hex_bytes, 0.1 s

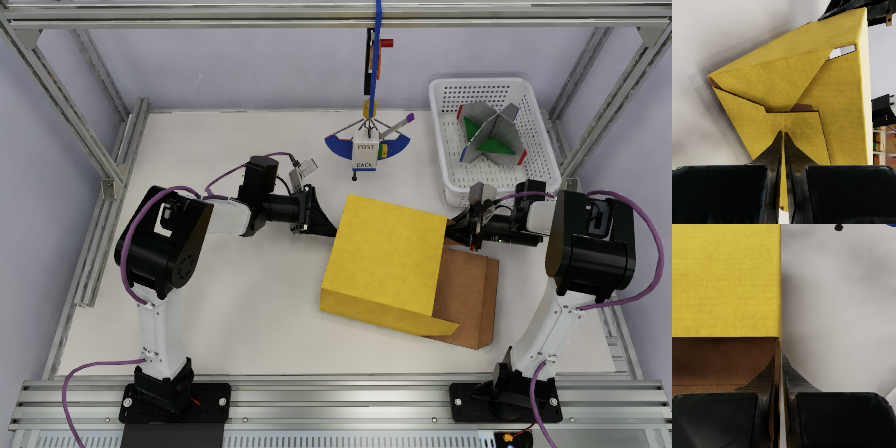R 218 885 514, -96 15 25, 25 1 97, 2. L -10 878 510, 93 35 10, 36 -85 -39, 0. Camera 954, -1 86 51, 100 1 0

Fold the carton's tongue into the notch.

7FF7FB805800800800FFF7F88148297CB8207E3FFF
